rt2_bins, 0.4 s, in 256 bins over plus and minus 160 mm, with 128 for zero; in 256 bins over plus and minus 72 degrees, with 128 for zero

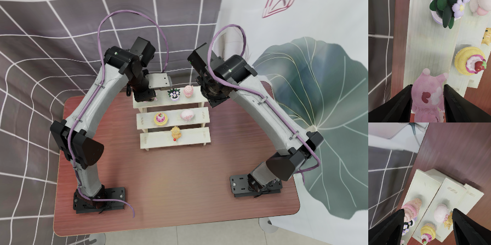R 302 -146 276, 35 -1 -94, -85 -42 -31, 55. L 341 68 210, 5 -16 -99, -99 -16 -2, 35. Camera -31 -33 941, 32 -2 -95, -10 -100 -1

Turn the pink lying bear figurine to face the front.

0 128 128 128 128 128 128 98 128 127 121 128 129 129 176
